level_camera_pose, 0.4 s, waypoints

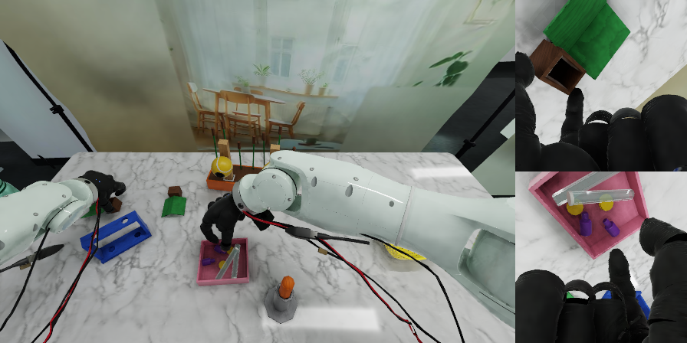R -90 501 218, -22 70 -68, 65 -42 -64, 29, tips 2 -123 199, 0 -163 190, -10 -130 105, 7 -131 92, 23 -123 99. L -473 572 392, -21 98 -4, -17 0 99, 51, tips -38 113 208, -40 181 193, -21 130 100, -12 126 85, 11 123 92. Camera 611, 0 74 68, 100 0 0
R478625305478570432565458436029t500500500i500500500m500500500r500500500l500500500 L382643348479598496483500599051t500500500i500500500m500500500r500500500l500500500

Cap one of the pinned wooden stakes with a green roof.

R477625305477569432565458436033t501500500i500501500 L382644348479598496483501599010t512509499i508489498
